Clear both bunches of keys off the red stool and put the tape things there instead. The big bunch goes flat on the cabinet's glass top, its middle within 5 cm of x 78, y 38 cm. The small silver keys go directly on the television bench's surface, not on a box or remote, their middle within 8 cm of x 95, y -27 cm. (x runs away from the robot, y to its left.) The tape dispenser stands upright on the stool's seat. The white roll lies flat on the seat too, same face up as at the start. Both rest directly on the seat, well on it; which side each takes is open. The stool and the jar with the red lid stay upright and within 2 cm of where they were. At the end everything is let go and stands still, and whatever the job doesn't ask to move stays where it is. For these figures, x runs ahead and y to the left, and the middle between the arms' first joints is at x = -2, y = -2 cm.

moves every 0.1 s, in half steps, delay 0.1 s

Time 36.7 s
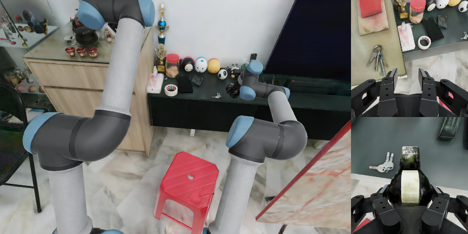C546 R600682477497591542600500507067 L450587450513589544596500472036

R501490502
R501492502
R500494500
hold
hold
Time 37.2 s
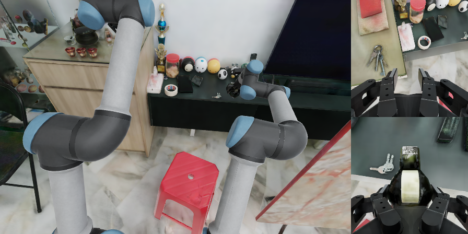C546 R600681477497591542600500507067 L450587450513589544596500472036

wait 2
R498504496500498500490
R494512485497492499490
R484524467495484498490
R474536448494474496490
R466548427492466497490
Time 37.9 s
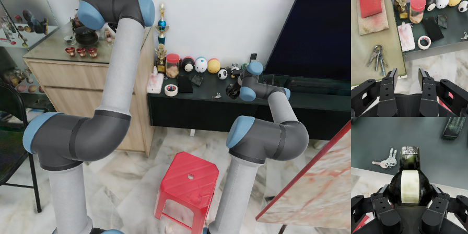C546 R597684472495592540599499516067 L450587450513589544596500472036

R457558410491460495490
R449566391491454495490
R442572375492448497490
R435574358493444499490
R429576343494442500490
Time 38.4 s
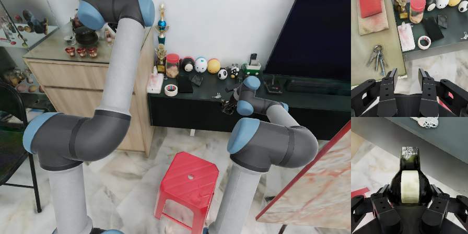C546 R583701442483594528583499555067 L450587450513589544596500472036

R424578330496440500490
R419578319497440503490
R419574313498440505490
R417568309500442506490
R418564311500444506490
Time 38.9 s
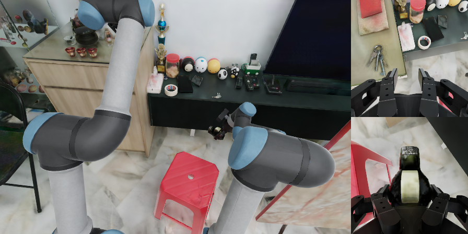C546 R567717405471594516552502585067 L450587450513589544596500472036

R420558316503448507490
R425552328504452509490
R431544342504458509490
R441536360504464509490
R451528386503470507490
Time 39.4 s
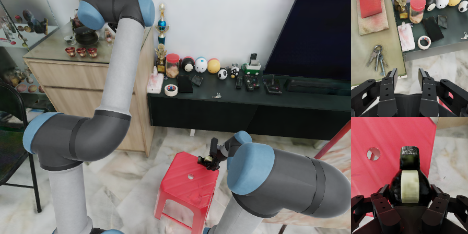C546 R550728366461592506518501598067 L450587450513589544596500472036

R463522414502478506490
R476514447502488504490
R489508474
R496502491
hold
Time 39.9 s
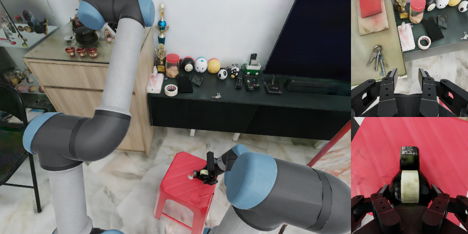C546 R545730354458591504508500600067 L450587450513589544596500472036

hold
R499504498
R499504498
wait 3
R499506498
R499510498
R499512498
R500510500
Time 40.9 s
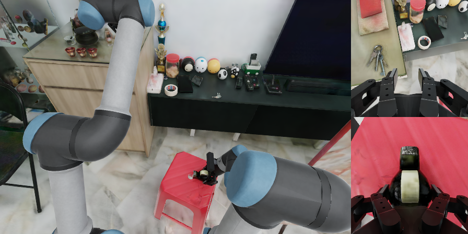C546 R545732354458591503508500600067 L450587450513589544596500472036

R500506500
hold
R500502500500500500518
R500502500500500500518
R500502500500500500518
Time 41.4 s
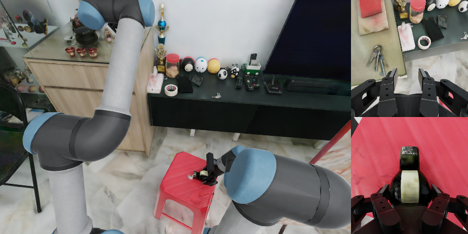C546 R545733354458591504508500600077 L450587450513589544596500472036

R500500500500500500514
hold
hold
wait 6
R508486499
R516472498
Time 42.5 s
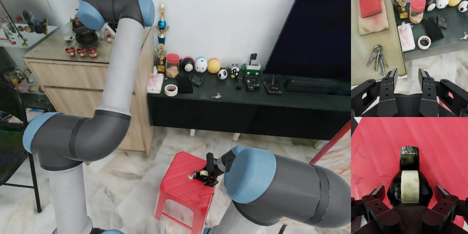C546 R545732354458591503508500600085 L450587450513589544596500472036

R530440499
R539420499
R538398502
R530394500
R520392502
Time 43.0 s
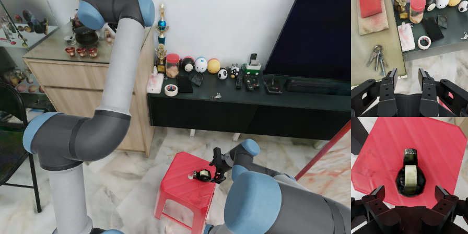C546 R553712353458590503508501600085 L450587450513589544596500472036

R516396502
R510418503
R510436503
R505468502
R503484503
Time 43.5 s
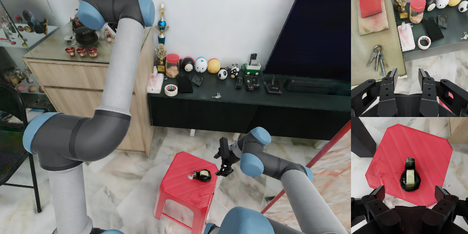C546 R555697353458591503508500600085 L450587450513589544596500472036

hold
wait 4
L511518515
L539570559500508500500
L583642613498516501500
L623716653496524502500
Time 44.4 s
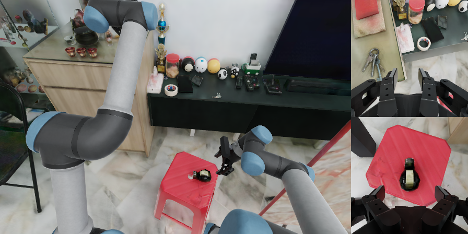C546 R555697353458591503508500600085 L457598460515589543595500467036

L589658602496516502500
L603690598498518501500
L626734597498520501500
L609704581498518501500
L603700557496518502500
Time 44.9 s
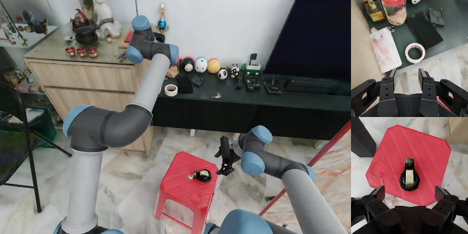C546 R555697353458591503508500600085 L484647485520590538588500453036

L602706543498518501500
L588678535498516501500
L563632515498512501500
L542590509498508501500
L535574505
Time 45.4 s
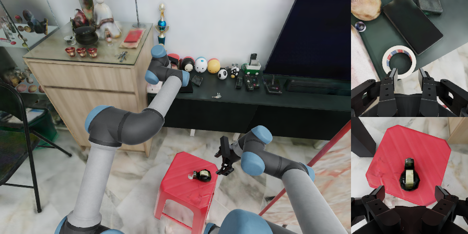C546 R555697353458591503508500600085 L501681491524591535583500444036

L509520501
L502504499
hold
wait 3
L503514503
L505524507
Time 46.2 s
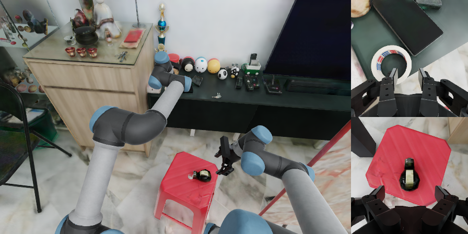C546 R555697353458591503508500600085 L502685491524591535582500443036

L506530510
L506528510
L506528510500500500495
L506528510500500500495
L507528512500500500494
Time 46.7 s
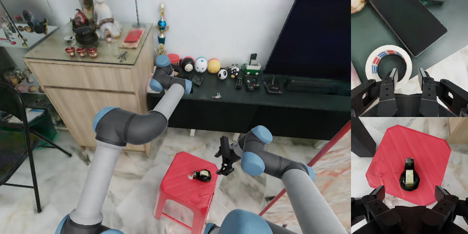C546 R555697353458591503508500600085 L503691493524591534582500443031

L510526513
L510526513
L509524511
L506518510
L503512507
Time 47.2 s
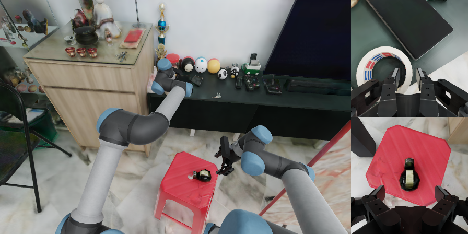C546 R555697353458591503508500600085 L505697496524591534582500443030

L502504506
hold
L499500503502500499470
L498500501502500499470
L498498501500498500472
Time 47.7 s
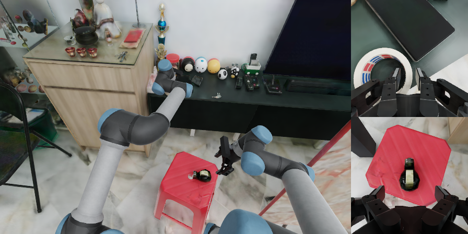C546 R555697353458591503508500600085 L505698496524591535582500443015

L498496501500498500485
L498496501500500500485
L500500500500500500485
hold
hold
